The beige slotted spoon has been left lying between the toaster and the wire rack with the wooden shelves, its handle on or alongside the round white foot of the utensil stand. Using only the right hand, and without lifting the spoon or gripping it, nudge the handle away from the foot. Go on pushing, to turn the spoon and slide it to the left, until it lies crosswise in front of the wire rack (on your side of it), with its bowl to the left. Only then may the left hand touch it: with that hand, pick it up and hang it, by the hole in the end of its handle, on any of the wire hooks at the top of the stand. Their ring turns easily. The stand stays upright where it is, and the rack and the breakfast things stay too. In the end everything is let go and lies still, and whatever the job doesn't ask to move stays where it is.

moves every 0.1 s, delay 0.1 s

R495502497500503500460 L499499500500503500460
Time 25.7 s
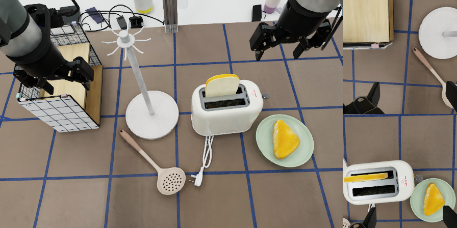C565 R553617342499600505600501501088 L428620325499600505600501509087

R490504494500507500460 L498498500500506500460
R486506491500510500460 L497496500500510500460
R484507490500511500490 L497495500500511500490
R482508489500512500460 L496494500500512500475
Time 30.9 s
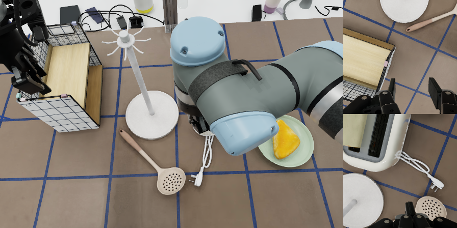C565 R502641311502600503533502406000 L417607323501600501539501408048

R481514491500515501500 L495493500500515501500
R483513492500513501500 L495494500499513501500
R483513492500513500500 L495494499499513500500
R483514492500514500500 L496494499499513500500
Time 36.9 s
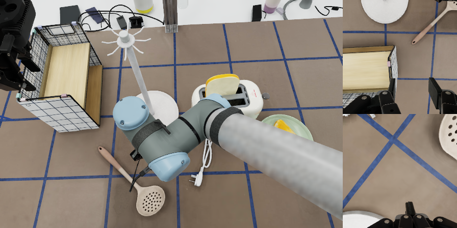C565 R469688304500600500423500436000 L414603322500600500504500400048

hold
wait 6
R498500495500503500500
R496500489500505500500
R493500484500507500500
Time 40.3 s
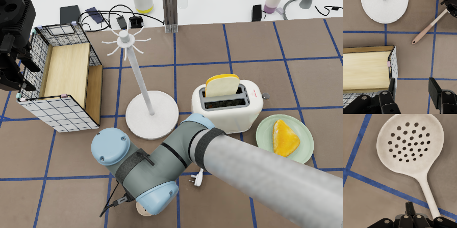C565 R460688285500600500410500457000 L414603322500600500504500400048

R499500495500502500500
R499500495
R500500495
R500499495
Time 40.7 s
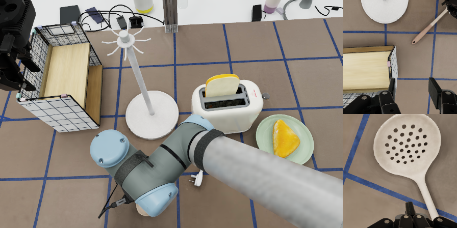C565 R460688284500600500409500458000 L414603322500600500504500400048

R500499495500502500500
R499499496
R499499495
R499500496
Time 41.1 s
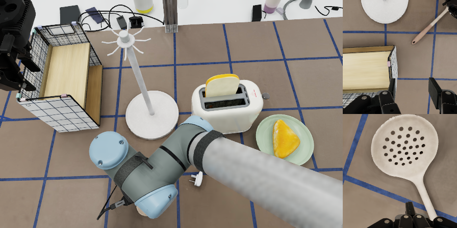C565 R459688283500600500409500459000 L414603322500600500504500400048

R500500497
hold
hold
hold
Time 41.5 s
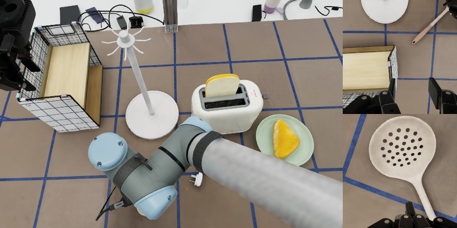C565 R459688283500600500409500460000 L414603322500600500504500400048

R501506499
R501511499
R500517499
R500522499
R500519499
R500520499
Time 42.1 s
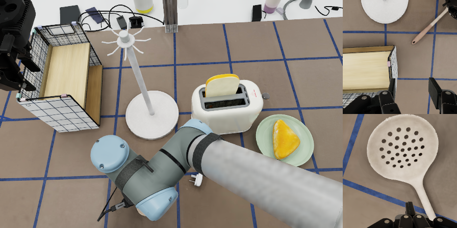C565 R459691283500600500409500460000 L414603322500600500504500400048

R500521499
R500523499
R500519500
R501520500
